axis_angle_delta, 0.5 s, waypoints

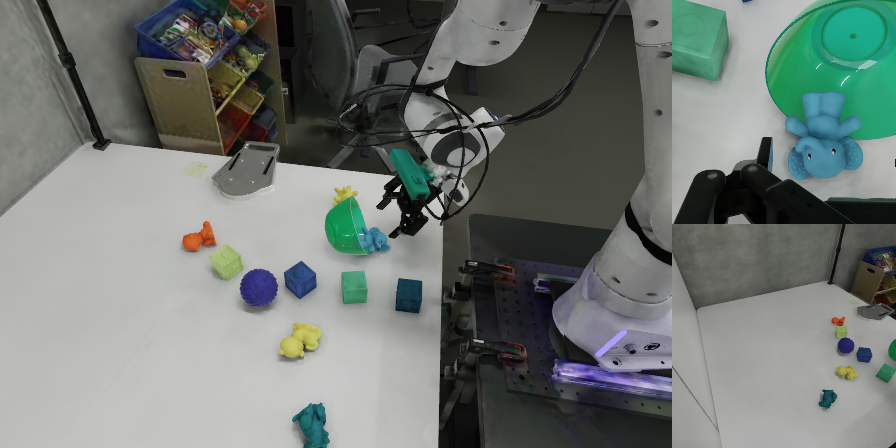R 403 -253 93, 58 13 -80, 43 -89 16, 88. Camera 393 504 813, 12 -71 -70, -99 -17 0

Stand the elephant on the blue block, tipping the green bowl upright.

position: 4.0 0.4 -7.1; rotation: -0.90 0.02 -0.44 2.2
